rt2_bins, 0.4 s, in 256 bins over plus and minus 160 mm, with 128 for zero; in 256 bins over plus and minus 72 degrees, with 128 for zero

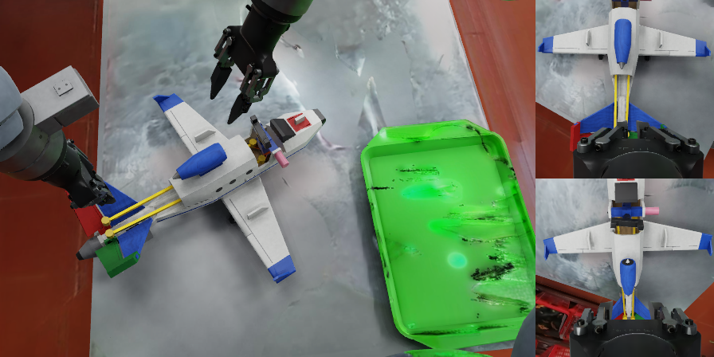R 499 -47 284, -8 49 -87, -99 -16 0, 48. L 444 150 245, 4 -16 -99, -98 -20 -1, 13. Camera 113 41 900, 38 -16 -91, -38 -92 0

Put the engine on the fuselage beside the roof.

0 128 128 128 128 128 128 134 128 128 128 128 128 128 222
